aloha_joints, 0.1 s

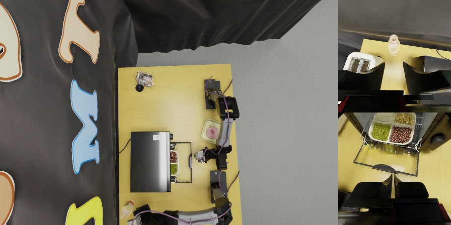R joints 89 112 75 -30 58 67, 134 97 89, 85 18 -49, 19 -98 -3, 5. L joints 9 97 85 -21 0 0, 482 384 235, 83 12 -55, 15 -99 1, 56. Camera 294 -48 1384, 0 -11 -99, -100 4 0
[0.161, 1.689, 1.478, -0.370, 0.006, -0.005, 0.64, 1.558, 1.961, 1.303, -0.532, 1.021, 1.168, 0.06]

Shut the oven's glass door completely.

[0.161, 1.689, 1.478, -0.370, 0.006, -0.005, 0.65, 1.655, 1.861, 1.025, -0.272, 1.109, 1.054, 0.00]
